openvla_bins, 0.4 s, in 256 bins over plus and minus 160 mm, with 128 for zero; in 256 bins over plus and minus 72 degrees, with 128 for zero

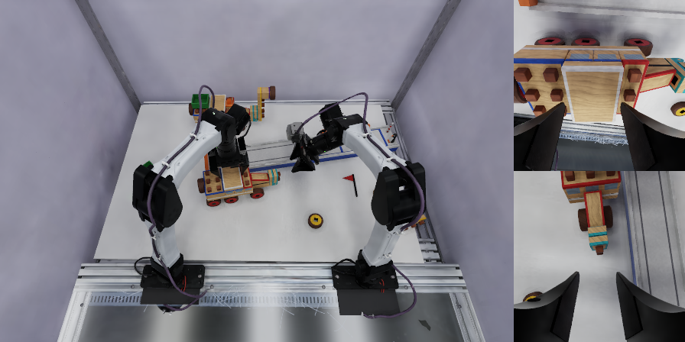R 122 -27 947, -81 35 48, -6 -85 53, 45. L -86 3 938, -2 37 93, 98 -18 9, 69. Camera 960, -2 -51 -86

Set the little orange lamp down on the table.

190 119 109 124 159 152 140 132 114 119 130 129 127 206
